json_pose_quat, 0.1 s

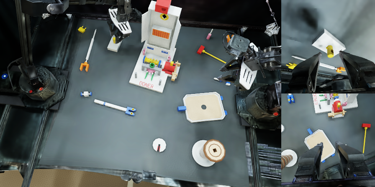R 33 -234 211, 18 50 -85, 94 -34 0, 28. L 271 190 47, -14 22 -97, -84 -55 0, 40. Camera -305 21 802, 38 2 -93, 9 -100 1
{"right": {"position": [0.033, -0.234, 0.211], "rotation": [0.160, -0.786, -0.553, -0.227], "gripper": 0.028}, "left": {"position": [0.271, 0.190, 0.047], "rotation": [0.062, -0.872, 0.472, 0.115], "gripper": 0.040}}

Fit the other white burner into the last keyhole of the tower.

{"right": {"rotation": [0.160, -0.786, -0.553, -0.228], "gripper": 0.029}, "left": {"position": [0.271, 0.190, 0.046], "rotation": [0.063, -0.872, 0.471, 0.115], "gripper": 0.000}}
